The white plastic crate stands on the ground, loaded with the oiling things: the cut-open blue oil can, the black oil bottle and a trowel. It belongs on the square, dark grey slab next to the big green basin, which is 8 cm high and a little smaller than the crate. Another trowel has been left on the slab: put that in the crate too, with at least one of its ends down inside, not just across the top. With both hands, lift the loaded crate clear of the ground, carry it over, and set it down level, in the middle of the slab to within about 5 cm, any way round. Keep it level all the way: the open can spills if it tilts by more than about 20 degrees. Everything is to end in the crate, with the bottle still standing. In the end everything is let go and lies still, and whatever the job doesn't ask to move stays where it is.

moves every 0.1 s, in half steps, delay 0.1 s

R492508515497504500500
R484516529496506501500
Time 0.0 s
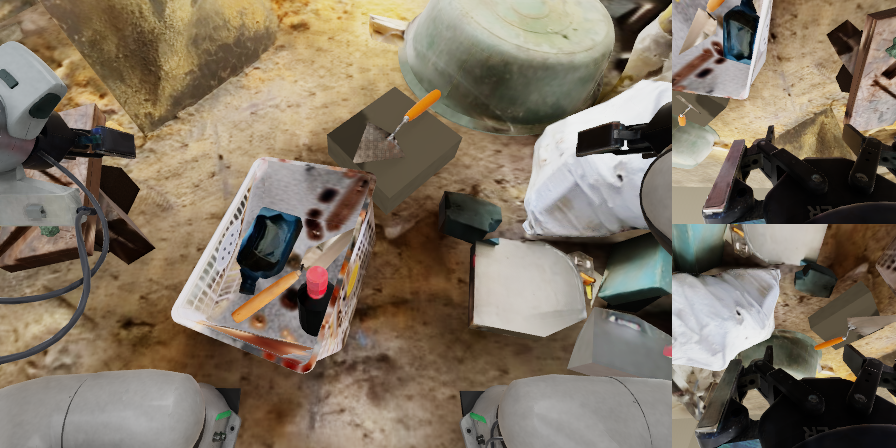C563 R595619333500588547400498503088e579576185 L414618336503587550400503501088e427577185

R461536570489514502500
R442554607483522505500
R422570642477528508492
R413578664471532510492
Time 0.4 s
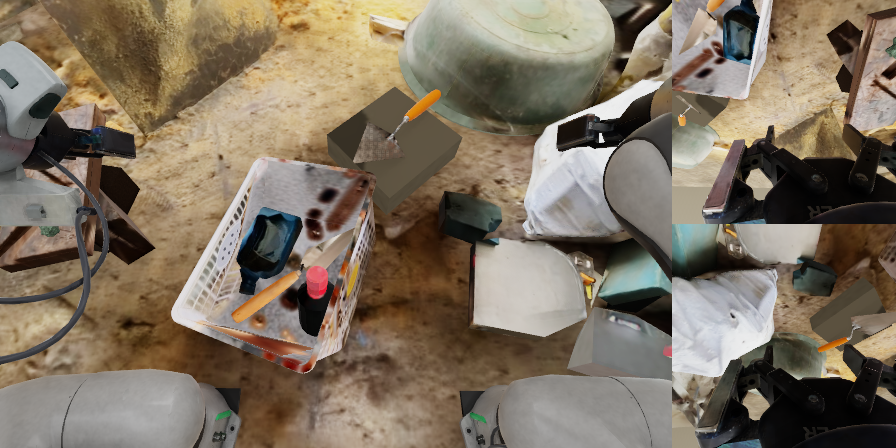C563 R591624340503590544401498511088e578569193 L414618336503587550400503501088e427577185

R410582678470532512489
R410584684470532512500
R411584686471534513493
R414582683471536513500
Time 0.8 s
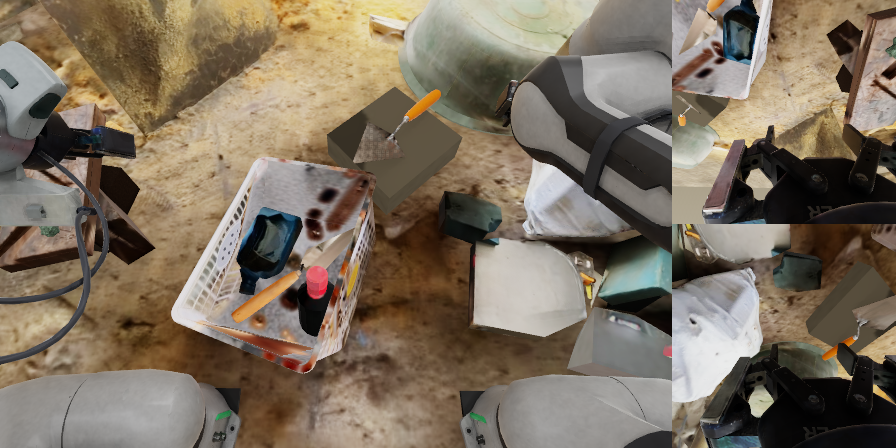C563 R578636362505595530404497527077e576553224 L414618336503587550400503501088e427577185

R418578682473536512493
R423576677473536509500
R425574675471536508493
R427574673471534508500
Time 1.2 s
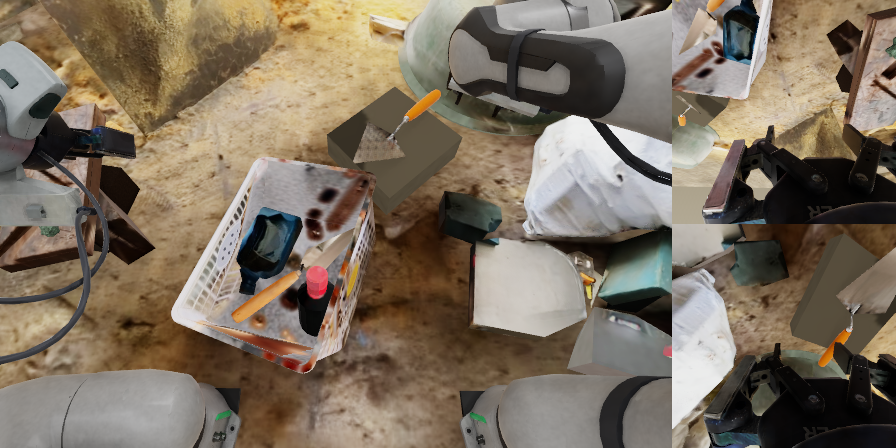C563 R564650385503599516410495543069e576551261 L414618336503587550400503501088e427577185

R430580668476532506494
R432588661477528505500
R441590633483522502500
R450588610489514500500
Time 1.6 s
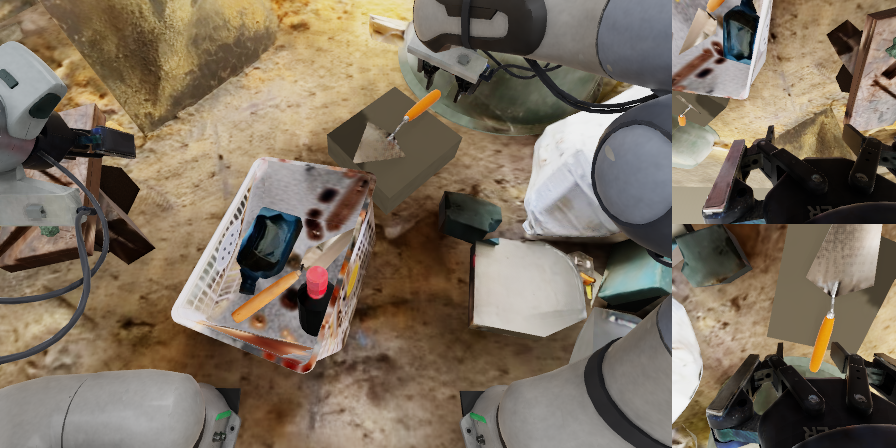C563 R553663407499600504418497557063e576563290 L414618336503587550400503501088e427577185

R469564578493508498500
R484540550496506496500
R496510528499504496500
R502492514500504494500
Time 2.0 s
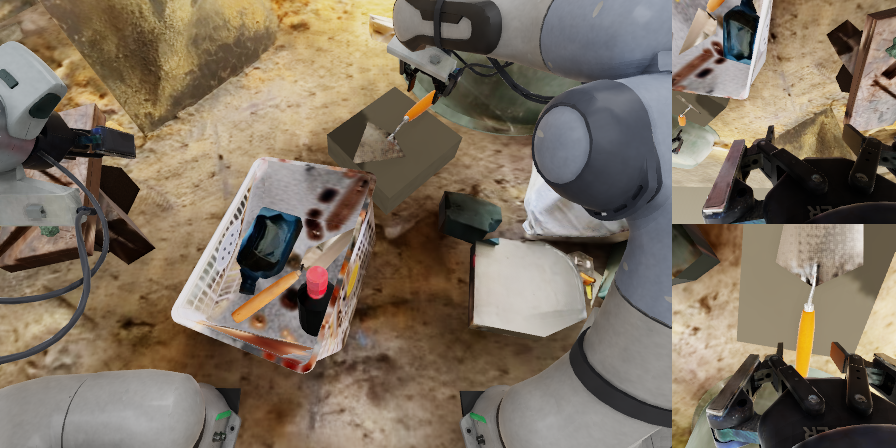C563 R547676419497600500420498560063e574576306 L414618336503587550400503501088e427577185

R505484506500502494500
R507484502499502493500
R506486500499502493500
R506488500500502494500
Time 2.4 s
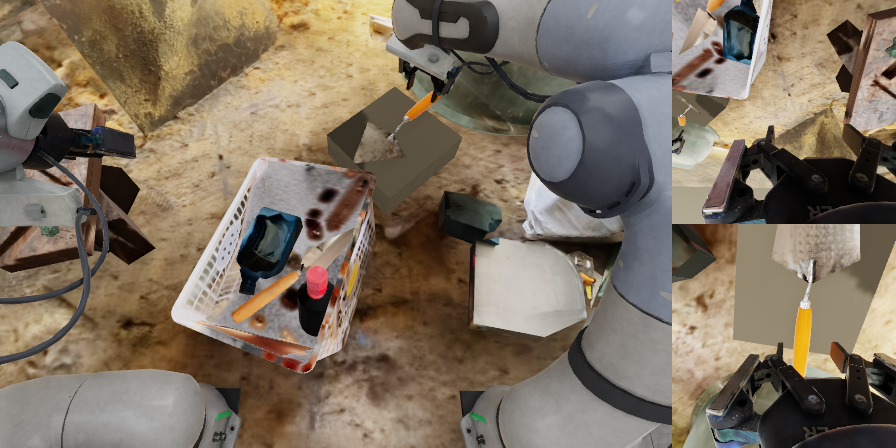C563 R547676420497600500420498560063e573577307 L414618336503587550400503501088e427577185

R506490500500502494500
R506490500500502494500
R506490500500502494500
R506490500500502494500
R506490500500502494500
R506490500
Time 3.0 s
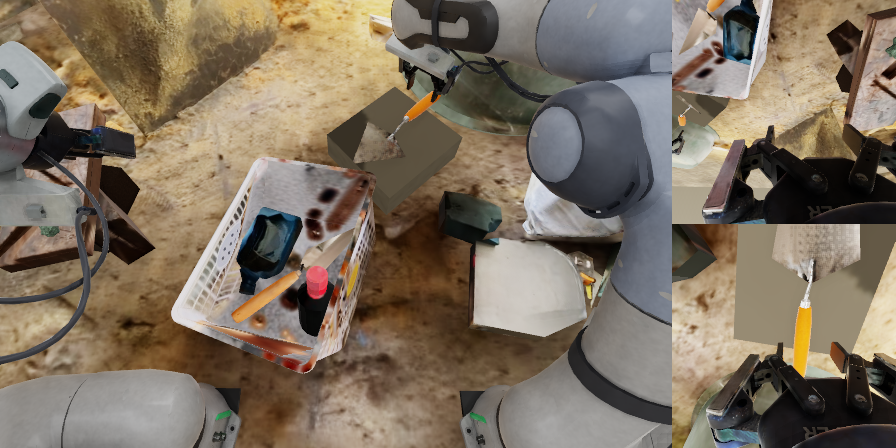C563 R547675420498600500420498561063e573577307 L414618336503587550400503501088e427577185

R504492499
R503494497
R503496497
R503498497
